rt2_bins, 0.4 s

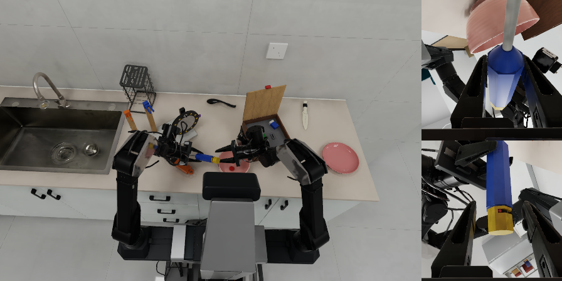R 308 4 160, 0 93 -36, -48 -32 -82, 43. L 326 92 118, 8 -83 -55, 88 -20 42, 29. Camera -172 47 1051, 53 0 -85, 2 -100 2

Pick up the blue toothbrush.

0 115 116 140 105 108 85 148 128 128 128 128 128 128 255
